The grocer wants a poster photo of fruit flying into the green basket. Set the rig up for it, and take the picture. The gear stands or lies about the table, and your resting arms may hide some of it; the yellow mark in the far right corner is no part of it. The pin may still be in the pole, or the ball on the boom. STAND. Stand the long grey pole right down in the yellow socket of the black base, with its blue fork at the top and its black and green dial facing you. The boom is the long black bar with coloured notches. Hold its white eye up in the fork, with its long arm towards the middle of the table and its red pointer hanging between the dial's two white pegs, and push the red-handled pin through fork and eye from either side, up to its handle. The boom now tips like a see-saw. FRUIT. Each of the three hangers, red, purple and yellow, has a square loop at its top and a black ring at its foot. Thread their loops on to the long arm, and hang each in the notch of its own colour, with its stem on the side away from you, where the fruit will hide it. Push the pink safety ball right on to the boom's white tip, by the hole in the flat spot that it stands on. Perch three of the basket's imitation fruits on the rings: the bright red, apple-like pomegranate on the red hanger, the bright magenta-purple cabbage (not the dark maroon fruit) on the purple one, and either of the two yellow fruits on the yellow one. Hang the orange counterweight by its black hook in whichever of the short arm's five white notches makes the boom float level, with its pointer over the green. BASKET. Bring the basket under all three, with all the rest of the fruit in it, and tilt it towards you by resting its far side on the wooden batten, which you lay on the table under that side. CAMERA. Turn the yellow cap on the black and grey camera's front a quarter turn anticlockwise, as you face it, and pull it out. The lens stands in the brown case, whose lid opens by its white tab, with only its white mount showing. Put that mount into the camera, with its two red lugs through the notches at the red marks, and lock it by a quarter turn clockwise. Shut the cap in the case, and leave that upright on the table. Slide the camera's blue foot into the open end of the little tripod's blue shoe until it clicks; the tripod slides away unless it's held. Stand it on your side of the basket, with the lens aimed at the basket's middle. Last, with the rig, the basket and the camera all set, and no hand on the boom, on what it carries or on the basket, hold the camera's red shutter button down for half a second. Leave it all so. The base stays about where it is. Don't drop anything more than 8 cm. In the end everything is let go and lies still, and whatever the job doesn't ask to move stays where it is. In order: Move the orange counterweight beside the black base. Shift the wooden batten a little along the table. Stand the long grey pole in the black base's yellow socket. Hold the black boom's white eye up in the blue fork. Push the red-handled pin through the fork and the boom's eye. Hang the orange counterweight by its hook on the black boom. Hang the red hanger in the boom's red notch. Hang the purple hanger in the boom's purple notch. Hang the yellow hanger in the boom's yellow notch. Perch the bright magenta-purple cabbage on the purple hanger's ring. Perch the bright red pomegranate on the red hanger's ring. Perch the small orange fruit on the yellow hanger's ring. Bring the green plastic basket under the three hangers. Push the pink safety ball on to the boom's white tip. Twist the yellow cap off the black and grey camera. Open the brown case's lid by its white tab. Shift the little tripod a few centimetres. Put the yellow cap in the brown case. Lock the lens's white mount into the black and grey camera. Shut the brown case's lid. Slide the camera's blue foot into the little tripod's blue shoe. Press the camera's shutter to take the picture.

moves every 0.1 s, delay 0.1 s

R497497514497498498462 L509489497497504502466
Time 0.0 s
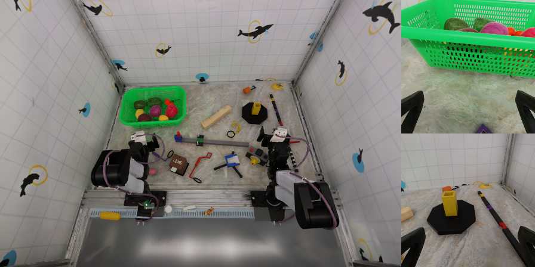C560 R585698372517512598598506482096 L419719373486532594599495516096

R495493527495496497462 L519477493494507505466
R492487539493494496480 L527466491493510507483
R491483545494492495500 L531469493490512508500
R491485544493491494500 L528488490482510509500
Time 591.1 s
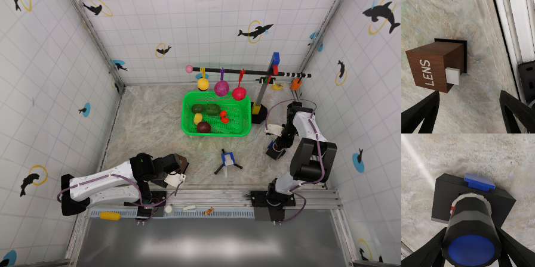C560 R595713359502600502547497588045 L458703318511596526463528412062

R502504499499533501490
R502504499499533501490
R502504500499533501490
R502504500499533501490
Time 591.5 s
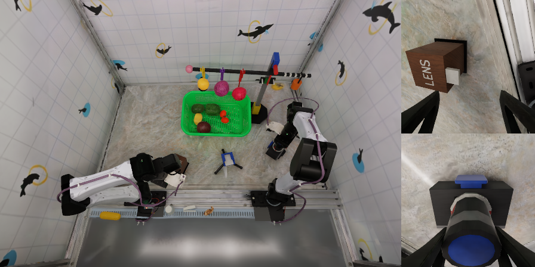C560 R595713359503600501569497572045 L458703318511596526463528412062

R502504500499533501490
R502504500499533501490
R502504500499533501490
R502504500499533501490
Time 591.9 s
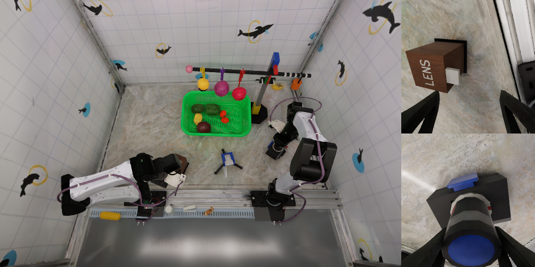C560 R595713360503600501588497547045 L458703318511596526463528412062

R502504500499533501490
R502504500499533501490
R501504500499533501490
R501504500499533501490
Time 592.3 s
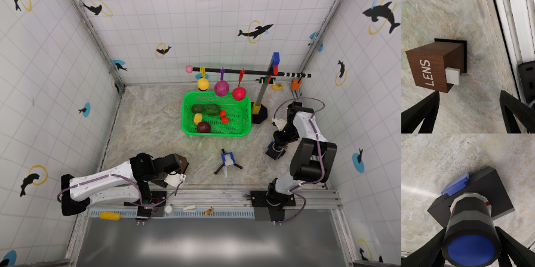C560 R596713359503600500597497524045 L458703318511596526463528412062

R501504500499532501490
R501504500499532501490
R501504500499532501490
R501504500499532502490
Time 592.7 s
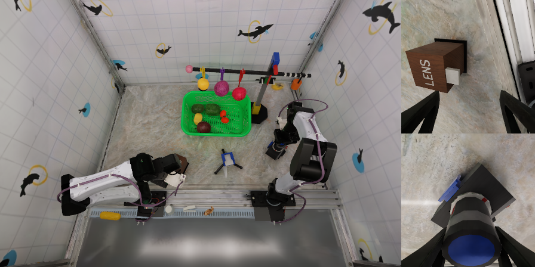C560 R596713359503600499600497497045 L458703318511596526463528412062

R501504500499527502490
R501504500499523501490
R501504500499517501490
R501504500499511501490
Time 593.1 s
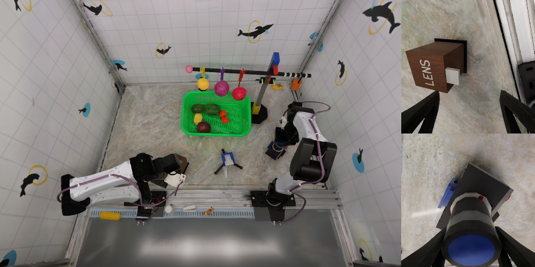C560 R596713359503600499597497475045 L458703318511596526463528412062

R501504499499508501490
R501503499499506501490
R501504499498505501490
R501504499498505502490
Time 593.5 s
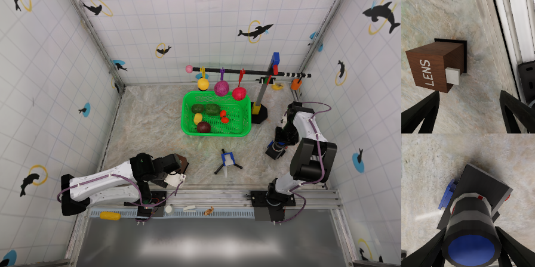C560 R596713359503600499596497471045 L458703318511596526463528412062

R501503499498504501490
R501503499498504501490
R501503499498504501490
R501503499498503501490
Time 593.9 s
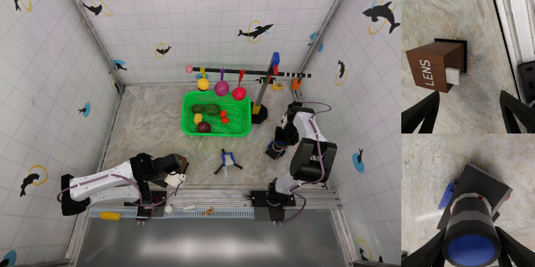C560 R596713360503600499595497470045 L458703318511596526463528412062

R501503499498503501490
R501503499498503501490
R501503499498503501490
R501497499498503501490 L499500500500500500516
R501491499498503501490 L499500500500500500516
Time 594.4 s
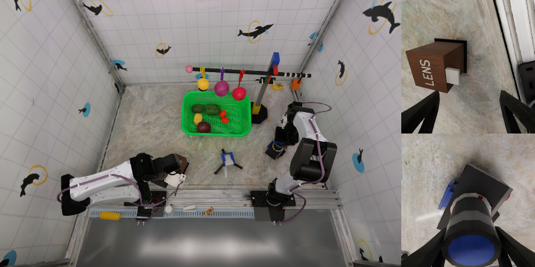C560 R596713360503600499595497470045 L458703318511596526463528412070

R501483499498503501490 L500500500500500500509
R501475498499502501490
R498468495499503502490
R495462492500504504490
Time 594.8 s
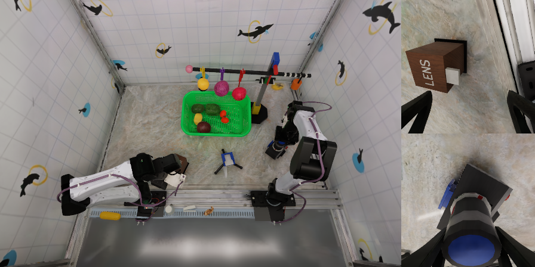C560 R596712360502600497595497468045 L458703318511596526463528412078

R486461485501508507490 L501499501502500501500
R477461479501511510490 L502498503503501501500
R467460473503514513490 L506495507507502501500
R460459472504516515490 L509491512511502500500
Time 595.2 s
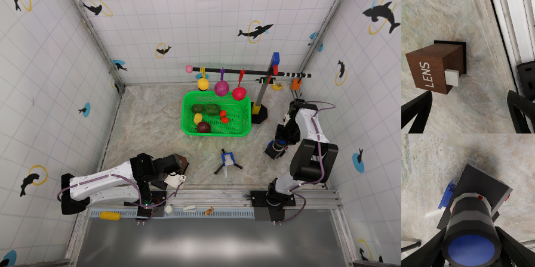C560 R594706357497600495592501461045 L459703317512596526461529412078

R461464474503514514490 L510490514512502500500
R456468474502513515490 L513486519516502499500
R453470473500513515490 L516483523518503498500
R451468474501514515490 L518482525520504497500
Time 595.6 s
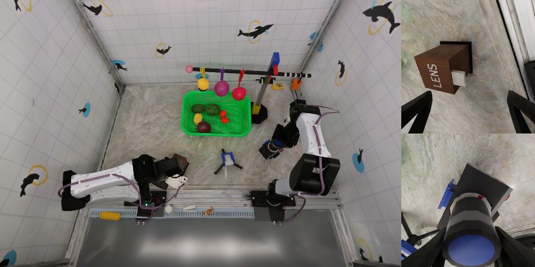C560 R585699352487599500585511448045 L460702319511594533456534417078

R450465476501513515490 L519480526521504497500
R450464478501513515490 L519480525522504498500
R451464480500513516490 L520479525522504498500
R462468484500511513490 L516481522518503497500
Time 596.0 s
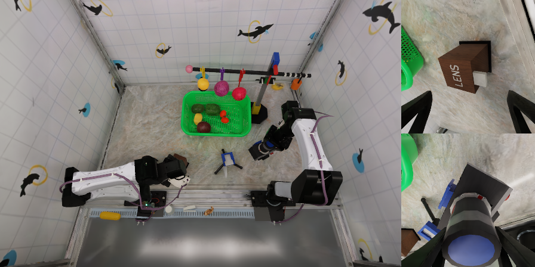C560 R572693346477597503577520439045 L464699323513588546451546426078

R462465489501511513490 L516480523518503497500
R458462493502511513490 L517479522519503497500
R452458495503511514490 L519478523521504497500
R460462495504509513490 L516481520518503497500
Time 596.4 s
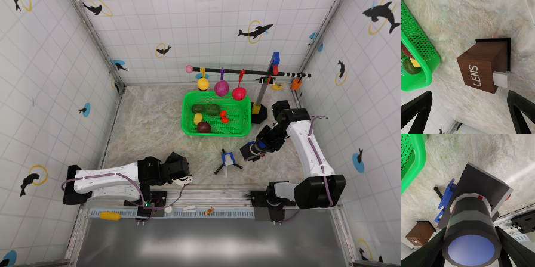C560 R562689344471596501569522432045 L468697327515581556447555435078

R461463500503510514490 L516481521518503497500
R458465504502511514490 L515482521519503498500
R450463508501510516490 L516482522521504499500
R458467509502508514490 L513486518518502499500
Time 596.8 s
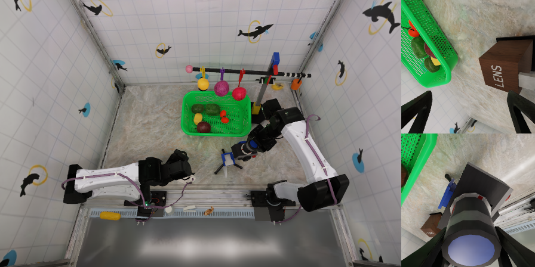C560 R551684342465594501562523425045 L472693331520573566445564446078

R457473513500509514490 L512487519518502500500
R454475515498510514490 L512486520519502499500
R447475517497510516490 L513484522520503499500
R455474515499507515490 L510486519517501498500
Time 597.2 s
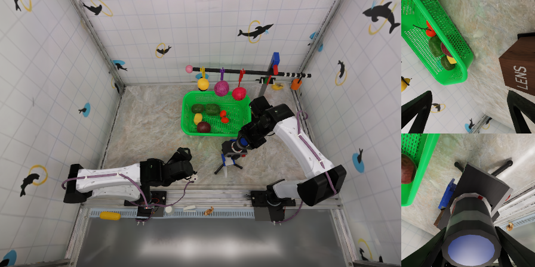C560 R541683344461592498553521418045 L476690334524564573441570459078

R456477516498508515490 L510484520516501497500
R454479517496508515490 L510484522516500497500
R447482519494508515490 L510485524517500497500
R445484519492508515490 L510486523515499497500
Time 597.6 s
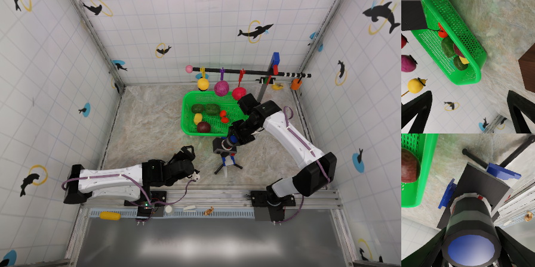C560 R530685348456590494544515411045 L480689337528556578438573470078

R449483517492507515490 L509488521513499496500
R455481514493506515490 L507489519511498496500
R462479510495505514490 L505492517509498497500
R466478507496503513490 L503494514507497497500
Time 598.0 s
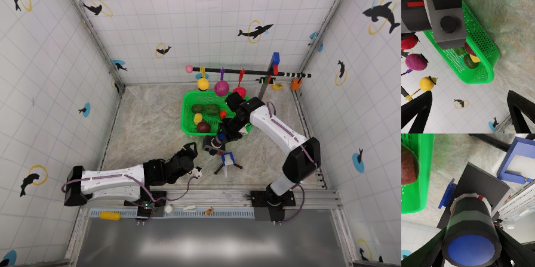C560 R519690353452587487534505406045 L482688341531548582438575479078

R469478504496502512490 L502495513505497497500
R471477503496501512490 L501497511504497497500
R473475503497500512490 L500499510503497497500
R475475502498499512490 L500500508502497497500
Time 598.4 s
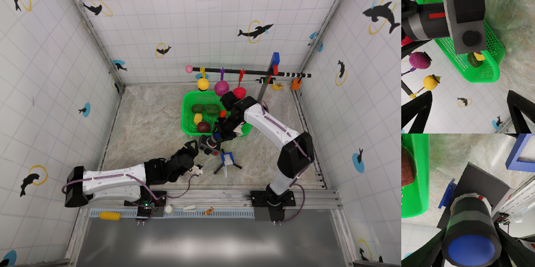C560 R514692355450585483529498404045 L483687343531546584438576481078

R476475501499499512490 L500500507502497497500
R476475499498499511490 L500500506502497497500
R476475499497499511490 L500500506502497497500
R478474499498498511490 L500500506502497497500
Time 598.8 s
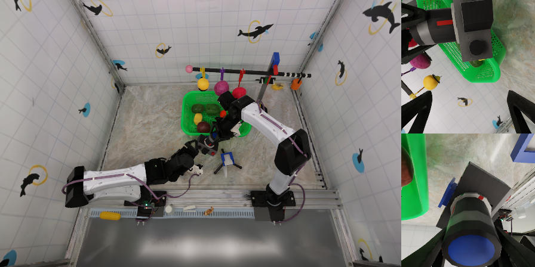C560 R511693356448583480526494404045 L483687344530545584438577481078

R482474498499497511490 L499499505502497498500
R484473497501497510490 L499498504502498498500
R485472497501497510490 L499497503
R485472497502497510490 L498498502
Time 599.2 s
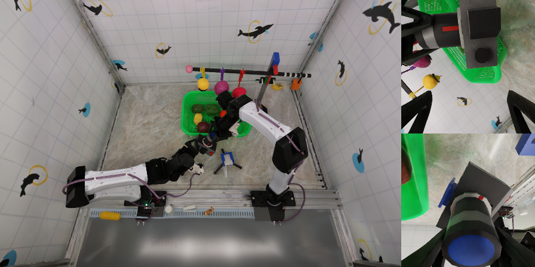C560 R510693356448583479526492404045 L484687345530544585440578481078

R486473497502497510490 L498499501
R488477496501497509490 L498499501
R492484496500498506490
R496489497500499504490
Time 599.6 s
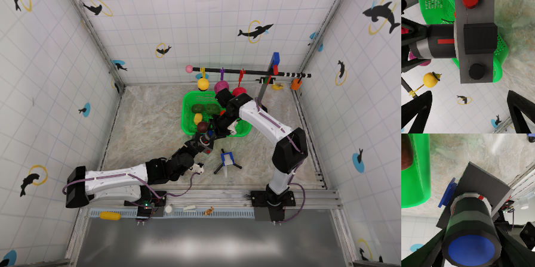C560 R507688356443580479528495404045 L483687345530543585441578481078

R499493497
R501496498
R501497498
R502497499
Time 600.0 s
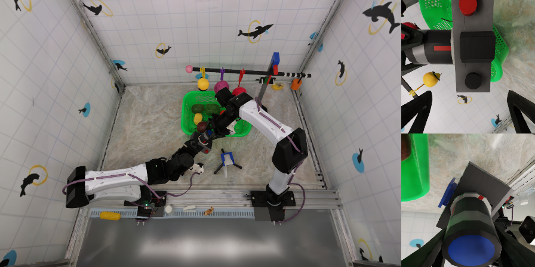C560 R506687356441578478529495404045 L483687345530543585441578481078

R502497499
R502498499
R502498499
R502498499
R501499499
hold
R501502500
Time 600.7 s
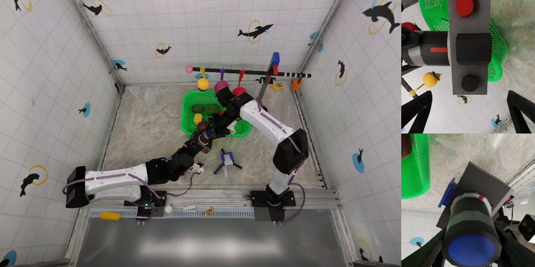C560 R506686356441578479529496404045 L483687345530543585441578481078

R501502500
R501502500
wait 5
L502501508499501499500
L504501517498502498500
L506501515498503497500
L513503512498505497500
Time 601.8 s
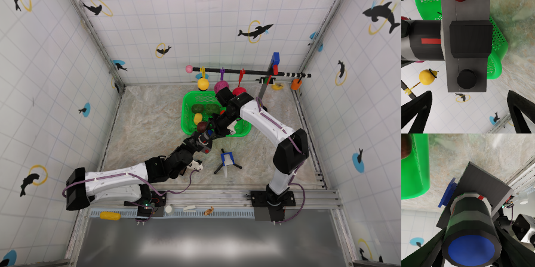C560 R506686356441578479529496404046 L481687349527543586441578479078

L518506509498507497500
L516506508498506498500
L515505508499505498500
L515504506499505497500
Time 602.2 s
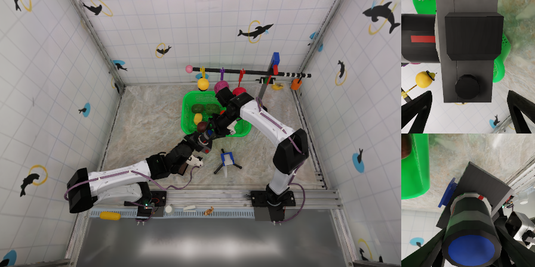C560 R506686356441578479529496404046 L482688353528544585441578479078

L514505507499504497500
L513507506499504497500
L513507505500504497500
L513506504500504498500
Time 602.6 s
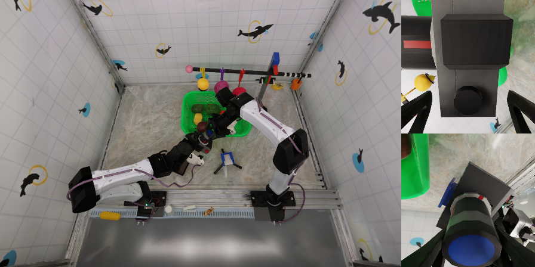C560 R506686356441578479529496404046 L483690355529544585441578479078

L512504504500504498500
L512503503500504497500
L511502502499503497500
L510502500499503497500
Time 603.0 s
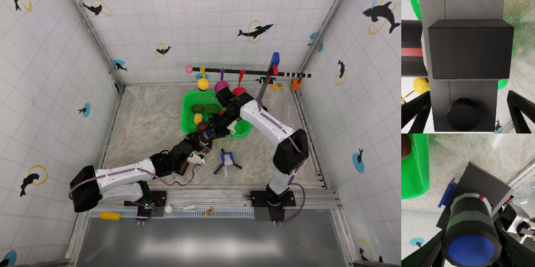C560 R506686356441578479529496404046 L484691356529544585441578480078

L510501500499503498500
L509500500499503498500
L509500500499503498500
L508499500500503498500
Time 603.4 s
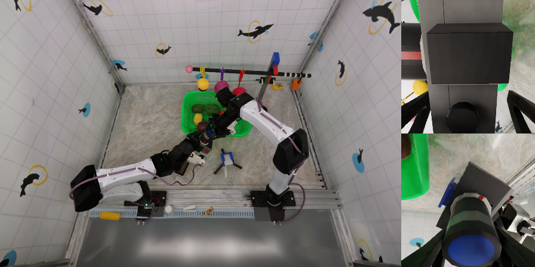C560 R506686356441578479529496404046 L485692356530545584441578480078

L506498500
L504497500
hold
hold
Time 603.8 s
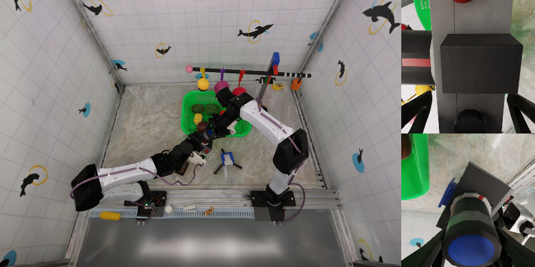C560 R506686356441578479529496404046 L487692356533544584442579481078

L500500500500500500460
L500500500500499500460
L500500500500499500460
L500500500500500500460
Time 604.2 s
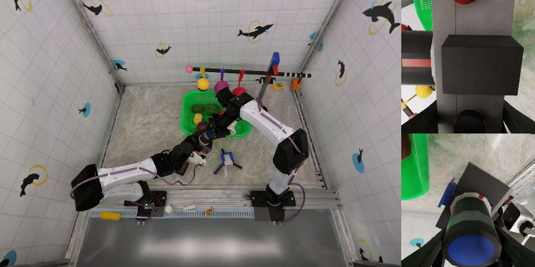C560 R506686356441578479529496404046 L487692356533544584442579481040

L499499500500499500461
L499499500500499500461
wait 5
R499500500499502500490
R499500500497504499490
R499500501497505499490
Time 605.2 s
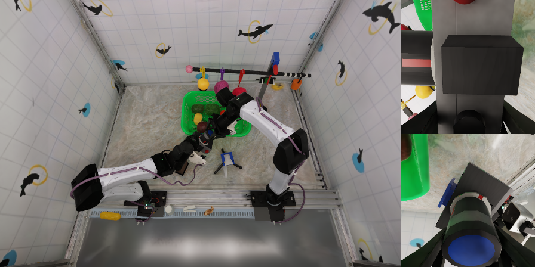C560 R506686356441578479528495404046 L487692356533544584442579481040

R499500501497505499490
R499500501498504499490
hold
hold
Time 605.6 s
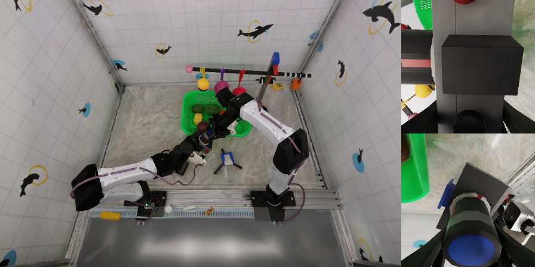C560 R506686356441578479525493404046 L487692357533544584442579481040

hold
R500499501499502500520
R501499501499502500520
R505495502499502500518
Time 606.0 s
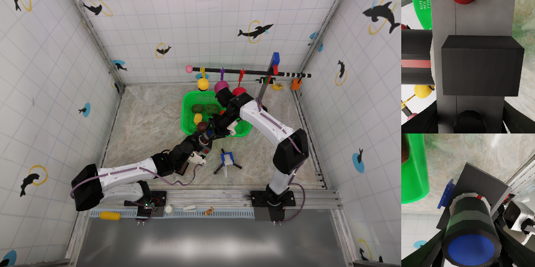C560 R506686355441578479524492403055 L486693356532545583441578480040

R508492503 L503494501502501497490
R514483505 L505491502502501495490
R519476506502498501500 L505491502502501495490
R525473507504495501500 L506490501501500495490
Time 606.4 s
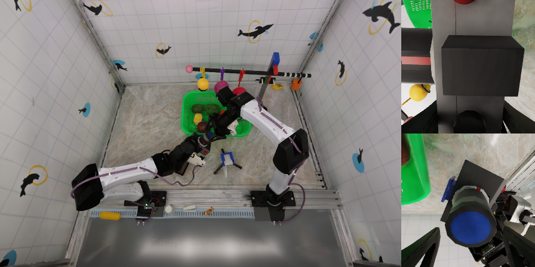C560 R507684356440577480521490403064 L485694356530547583439576479040

R527476504506492501500 L506490500499499494490
R527485502509488502500 L506490498494497493490
R526492501511484504500 L506490497490494493490
R525498501515481505500 L505493492484491493490
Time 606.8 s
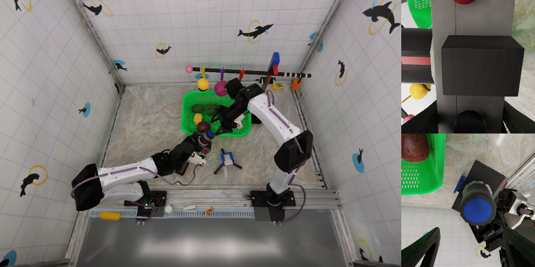C560 R513677360438577483523497403064 L486692356530547583442578477040

R524501501519478507500 L504502488479490495490
R524506499521476507500 L503510481475489496490
R524510498521475508500 L501515477473488496490
R524512499522475508500 L502517472472487496490
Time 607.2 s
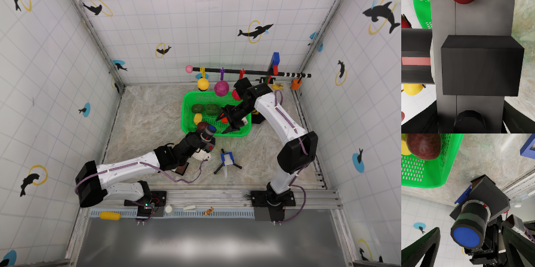C560 R521678362436575484539514409064 L490687355527558577455578457040

R524513499523474508500 L502516470471487495490
R522513498525474509500 L504515467471486495490
R521512497526474509500 L504513465471486495490
R521512496526474510500 L507513462471486495490
